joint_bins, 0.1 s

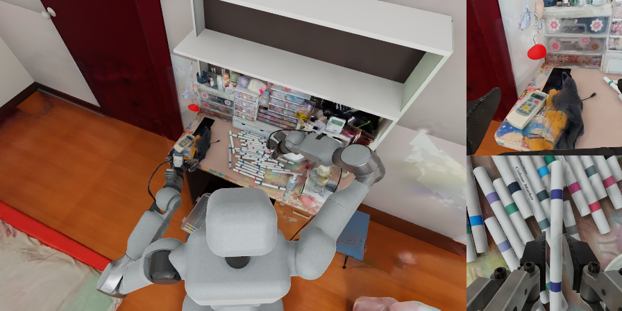R joints 56 52 -118 85 92 -28 -16, 607 -218 46, 33 18 -93, 77 -62 15, 19. L joints 64 -48 -21 -131 -51 32 -29, 545 220 212, 96 -12 -23, -12 -99 0, 100. Camera -182 31 1235, 56 -3 -83, -3 -100 2

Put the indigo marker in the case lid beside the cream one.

127 129 126 127 129 130 128 46 128 128 128 128 128 128 128 255
